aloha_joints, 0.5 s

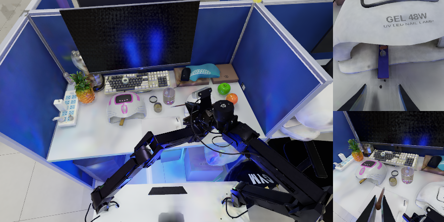R joints 36 63 61 -14 0 9, 319 -78 319, 77 56 -30, 54 -83 -16, 6. L joints -60 146 117 -17 -37 -32, 414 -179 30, 79 -16 -59, -20 -98 0, 42. Camera -103 26 886, 57 -2 -82, -3 -100 0
[-1.049, 2.554, 2.043, -0.291, -0.654, -0.551, 0.47, 0.626, 1.100, 1.063, -0.238, -0.008, 0.150, 0.07]

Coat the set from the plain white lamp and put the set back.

[-1.050, 2.554, 2.044, -0.298, -0.665, -0.559, 0.48, 0.626, 1.100, 1.063, -0.238, -0.008, 0.150, 0.00]
